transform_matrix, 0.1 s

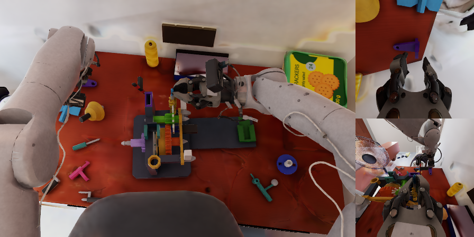R 481 -18 242, 2 100 -4, 100 -2 0, 6. L 626 313 88, 25 32 -91, 2 94 34, 36. Camera 167 -24 852, 37 0 -93, 0 -100 0
right matrix: 0.003 1.000 0.017 0.481 0.038 -0.017 0.999 -0.018 0.999 -0.002 -0.038 0.242; gripper: 0.006
left matrix: -0.967 0.024 0.253 0.626 0.106 0.942 0.319 0.313 -0.230 0.335 -0.913 0.088; gripper: 0.036

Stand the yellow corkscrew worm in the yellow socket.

right matrix: 0.003 1.000 0.014 0.480 0.042 -0.014 0.999 -0.018 0.999 -0.003 -0.042 0.234; gripper: 0.000
left matrix: -0.967 0.024 0.252 0.626 0.106 0.942 0.319 0.313 -0.230 0.335 -0.914 0.088
